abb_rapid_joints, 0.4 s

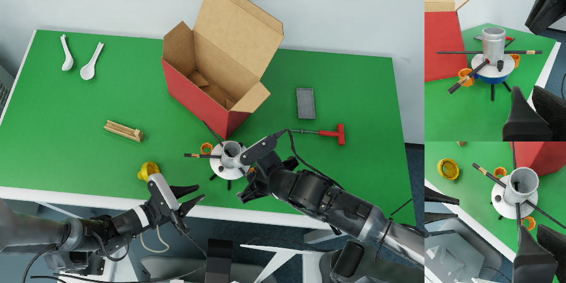R joints 60 68 -47 -14 47 27, 177 -83 174, 39 31 -87, 64 -77 0, 18. L joints -78 74 -5 -31 -48 13, 135 45 126, 53 -77 -35, -83 -56 0, 20. Camera -30 1 861, 38 2 -93, 7 -100 0
T_ROB_R: MoveAbsJ [59.9,67.6,-47.4,-14.2,46.5,27.4], vmax, fine, tool0;
T_ROB_R: g_MoveTo 18.3;
T_ROB_L: MoveAbsJ [-78.0,73.5,-4.6,-30.7,-47.8,13.3], vmax, fine, tool0;
T_ROB_L: g_MoveTo 19.9;

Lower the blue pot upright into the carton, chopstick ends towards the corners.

T_ROB_R: MoveAbsJ [49.3,62.0,-45.6,-9.8,44.6,17.2], vmax, fine, tool0;
T_ROB_R: g_MoveTo 0.0;
T_ROB_L: MoveAbsJ [-61.4,68.9,-12.0,-7.6,-28.3,-0.8], vmax, fine, tool0;
T_ROB_L: g_MoveTo 71.7;
